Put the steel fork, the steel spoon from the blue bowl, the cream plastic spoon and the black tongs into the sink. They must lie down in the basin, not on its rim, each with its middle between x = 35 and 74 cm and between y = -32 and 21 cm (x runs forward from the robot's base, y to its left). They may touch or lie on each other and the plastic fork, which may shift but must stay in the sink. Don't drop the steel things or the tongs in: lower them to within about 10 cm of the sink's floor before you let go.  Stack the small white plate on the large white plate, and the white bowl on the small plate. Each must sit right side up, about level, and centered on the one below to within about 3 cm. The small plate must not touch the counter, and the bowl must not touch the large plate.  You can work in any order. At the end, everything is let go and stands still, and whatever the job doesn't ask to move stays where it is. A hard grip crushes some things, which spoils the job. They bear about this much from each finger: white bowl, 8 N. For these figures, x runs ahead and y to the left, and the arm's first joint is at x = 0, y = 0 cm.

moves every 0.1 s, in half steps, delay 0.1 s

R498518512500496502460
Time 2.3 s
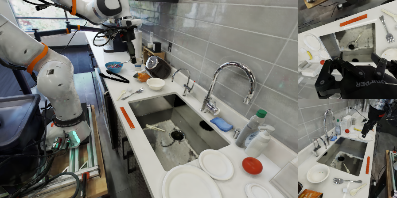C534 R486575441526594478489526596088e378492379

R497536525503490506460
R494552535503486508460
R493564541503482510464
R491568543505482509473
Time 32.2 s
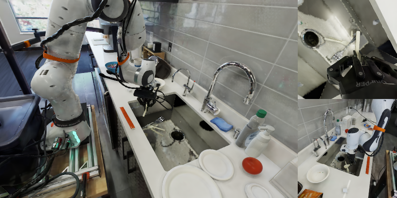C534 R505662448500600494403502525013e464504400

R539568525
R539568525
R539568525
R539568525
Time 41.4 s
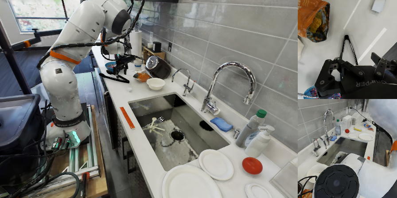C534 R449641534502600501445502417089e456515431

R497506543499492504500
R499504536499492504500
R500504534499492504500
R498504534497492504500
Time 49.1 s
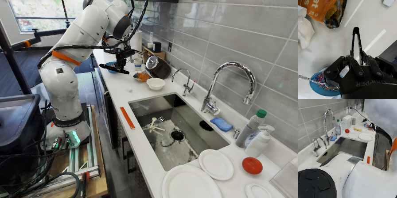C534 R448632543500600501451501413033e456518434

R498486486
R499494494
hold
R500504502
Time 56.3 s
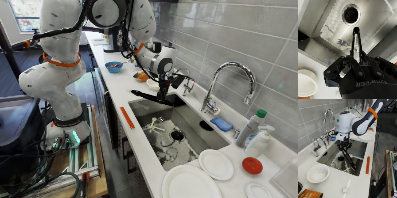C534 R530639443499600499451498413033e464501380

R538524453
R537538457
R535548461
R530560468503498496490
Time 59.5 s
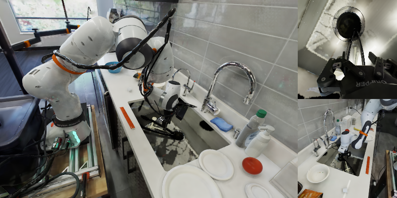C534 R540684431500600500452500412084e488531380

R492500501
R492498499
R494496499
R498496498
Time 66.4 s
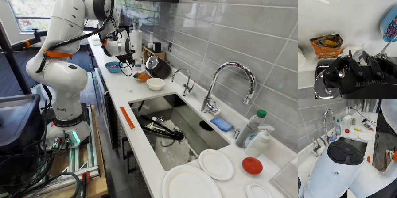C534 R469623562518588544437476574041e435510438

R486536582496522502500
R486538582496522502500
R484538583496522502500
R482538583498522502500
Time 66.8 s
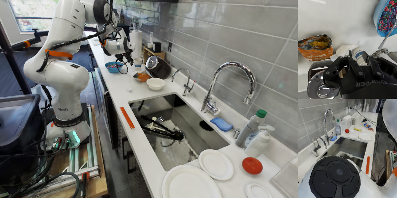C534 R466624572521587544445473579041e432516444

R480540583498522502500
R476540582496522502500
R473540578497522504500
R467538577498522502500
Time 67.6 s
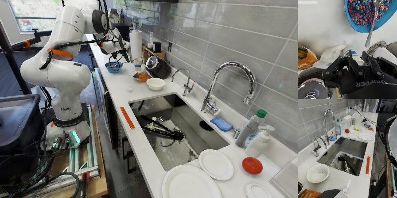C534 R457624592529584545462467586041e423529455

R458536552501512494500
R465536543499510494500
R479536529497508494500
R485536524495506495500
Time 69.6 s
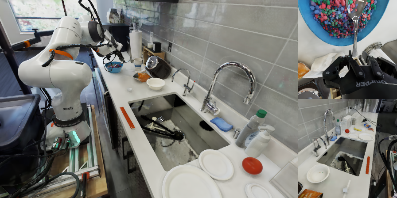C534 R446629603537581546468465588041e414543461

R500494502
R502494500
R502498498
R501500496
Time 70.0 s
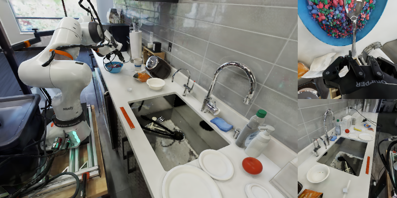C534 R446628604537581546468465588041e414544461

R501500496
R501500496
R501500496
R500500496
R498500496
R498500496
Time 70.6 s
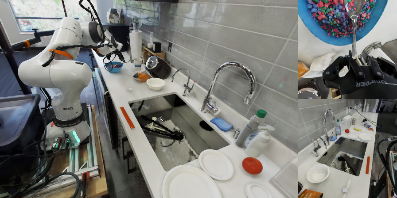C534 R446629603537581546468465588041e414544461

R498500496
R498500496
R500500496
R500500496
R500498496
R500498496
R500496498
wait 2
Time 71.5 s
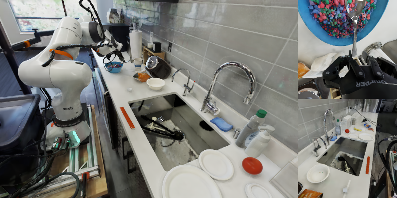C534 R447628603537581546468465588041e414544461

hold
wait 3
R507514509
R514528516500496500500
R521540524500494500500
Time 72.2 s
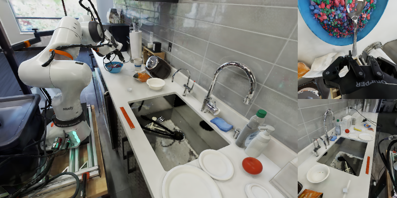C534 R447629603537581545468465588041e415544461

R526550533500492500500
R523544537502494500500
R519538538
R510526533
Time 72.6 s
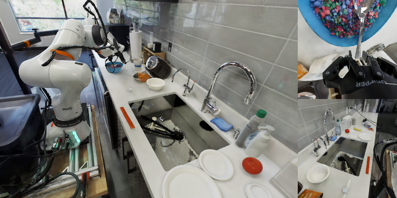C534 R450634604535582545465467588041e418548462

R502516530
R499510524504500500460
R499506520504500500460
R498508518502500500463
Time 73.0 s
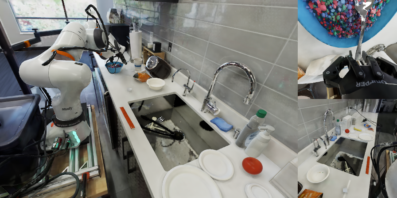C534 R451635605535581546465466587029e419552463

R500508516502500500472
R500506516502500500481
R500504512502500502481
R499502508500500500481
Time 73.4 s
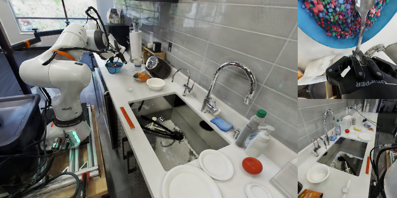C534 R451636606535581547465465587019e419554463

R499498506
R499498504
R499498504
R498498502
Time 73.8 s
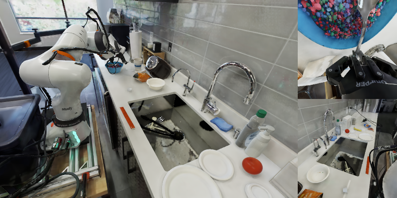C534 R451636607535581547465465587019e419555463

R502476500502502500490
R508456497506504499490
R517438492510504499490
R525420487514506498490
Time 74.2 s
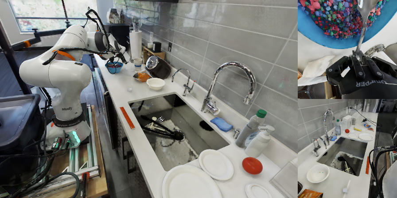C534 R452636607536581547465465587019e419554463

R530410480518508498490
R531408472520508498490
R519428471516506498490
R506448471510504499490
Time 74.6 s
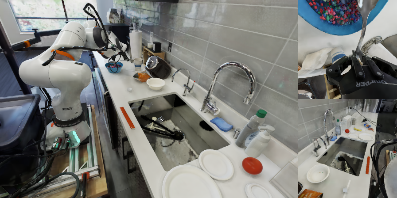C534 R458627607539576552466460585019e419549462

R497464474506502501490
R491472479506500501490
R492472485506500501490
R492470487506500501490
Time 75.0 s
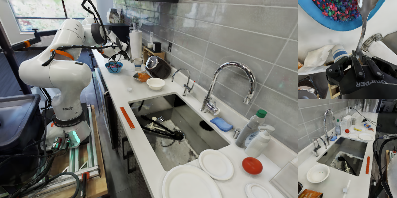C534 R458625606539576553466459584019e418545461

R496476484
R499488480
R505506477
R507520479
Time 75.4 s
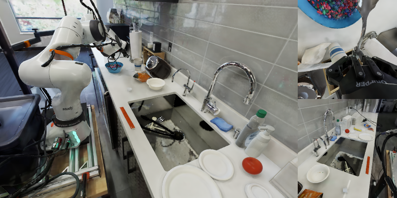C534 R456619606539574555466456583019e417541460

R506526485
R503520494
R502510500
R501500506
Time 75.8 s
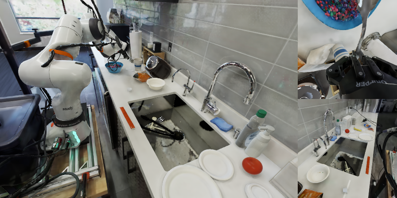C534 R457623603539575553467457584019e417540460

R499496508
R501496508
R501496508
R501496508
R501496508
R501498506
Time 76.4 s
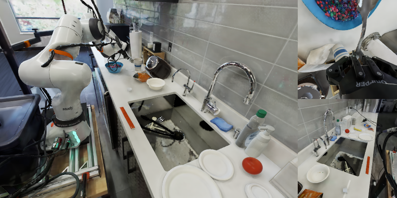C534 R457622604538575554467457584019e417540460

R502502504
R502504504
R502506502
R502506502
R502506502
R502504502
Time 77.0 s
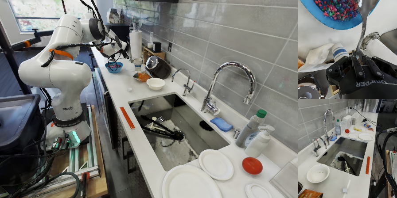C534 R457622604539575554467457584019e417540460

hold
hold
hold
hold
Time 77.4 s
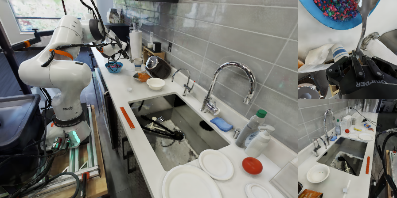C534 R457622605539575554466457584019e417541460

hold
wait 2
R510502470496498500490
R521504443494494503490
R521504439494494503490
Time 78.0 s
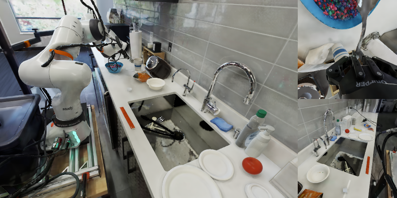C534 R459623603539575553467458584019e418540460

R524500418492490503490
R520494405492486503490
R509492414493486505490
R506492403491484505490
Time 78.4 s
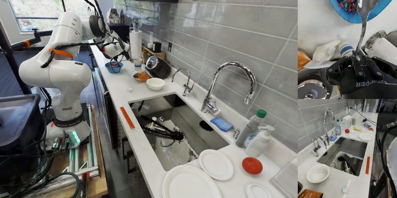C534 R465624595538577551465460585019e420534457

R505494395489482507490
R497494408493484507490
R500494401491482507490
R501494395491480507490
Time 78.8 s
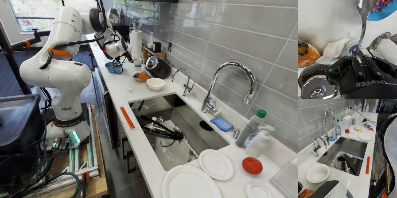C534 R469625585535580549462464585019e424526453

R497492408491482505490
R500492401491480505490
R501492395491478505490
R495490410493480505490
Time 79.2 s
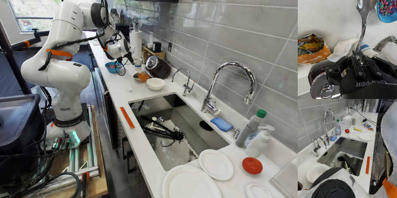C534 R473627575530583546457468585019e429520448

R500490403493480505490
R503490399493480505490
R497490412495482505490
R502490405495480505490
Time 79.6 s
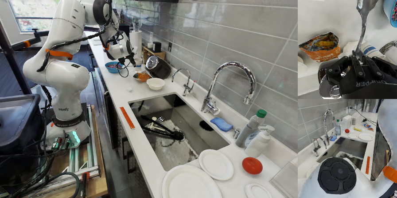C534 R477628564526586544452472583019e434515443

R504492401494478503490
R499490415496482500490
R503492409498482500490
R504492403498480498490
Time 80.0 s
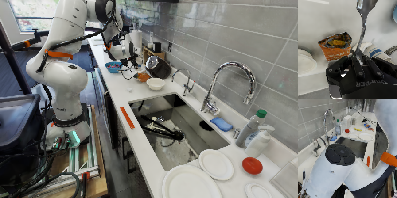C534 R481629554522588542447475581019e439511437

R497492416498482500490
R505492409498480498490
R506490404498478498490
R502488417498482498490
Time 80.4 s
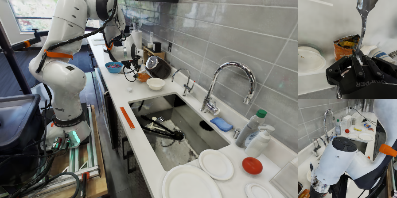C534 R484630544519589540441478577019e443507432

R505490411498480498490
R506490406498480496490
R500490419500482498490
R505490413498482496490
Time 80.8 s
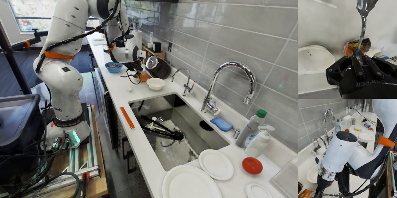C534 R488631533517591539435481573019e447505426

R506492406498480496490
R502488421500482496490
R507490414498482496490
R509490408498482496490
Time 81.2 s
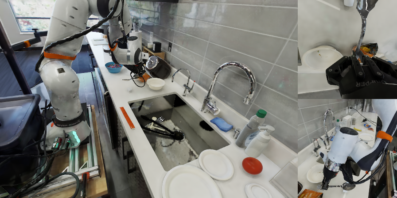C534 R492632524514592537429483568019e451503419

R502490423498484496490
R507492414498484496490
R509494408498482496490
R502492421498484496490
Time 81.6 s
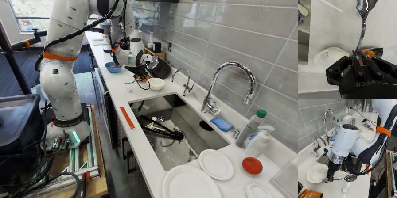C534 R496633514512592536424485563019e455502413

R509492412496484497490
R511494408495482495490
R504492421495486495490
R507496412493484495490
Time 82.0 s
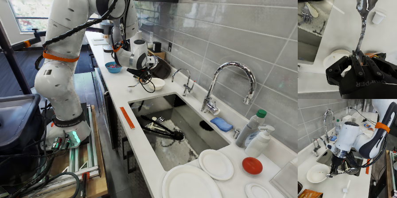C534 R500634503510593536419487557019e458501406

R509496408491484495490
R504494421491486495490
R509498412491484495490
R511502408489482493490
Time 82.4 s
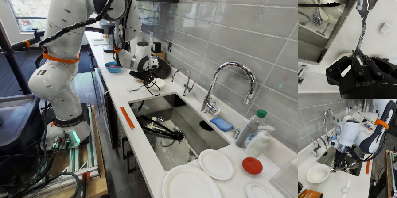C534 R504635494509594534415489551019e460500399

R506500421491486495490
R509506414491484495490e489484459
R511508412489482495490
R507508427491484495490
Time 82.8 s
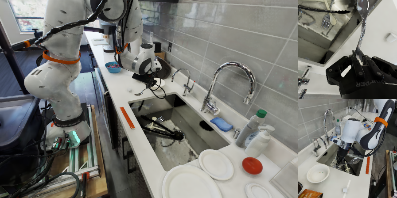C534 R508637483507595531411492546019e461499393

R512514422493486495490
R514520422495488495490
R506518435496490497490
R512526432498492496490
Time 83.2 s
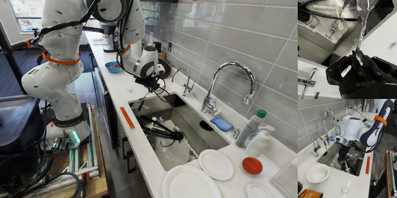C534 R512639473507595529409494542019e462500388

R515530430498494498490
R511526440
R516532437
R520536433
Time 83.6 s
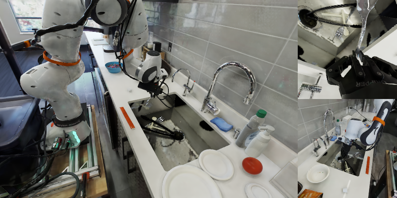C534 R516643464506596528409494541019e464501384

R514530448501496496490
R519532445503496496490
R525534444505496495490
R523526457505496493490
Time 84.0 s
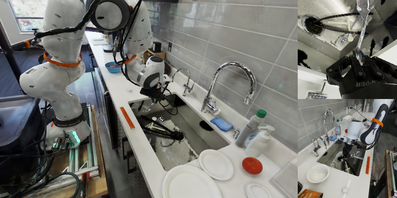C534 R519649454505596526409494541019e467504380

R528530452505496493490
R532536450505496493490
R527528460505496495490
R531532456505496495490
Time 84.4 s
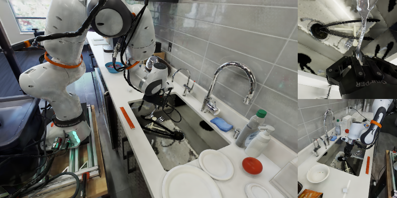C534 R524655445506596526409494541019e471507376

R534534449505496495490
R527528460505496493490
R529532454505498493490
R532534452505498493490
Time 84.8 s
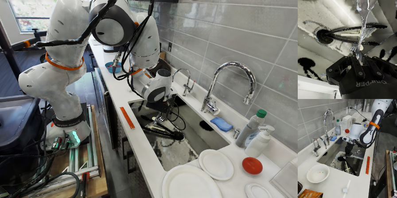C534 R529660437506596526409494541019e474512371

R526528463505496495490
R531530456505496495490
R534536449505496495490
R527530458503496496490
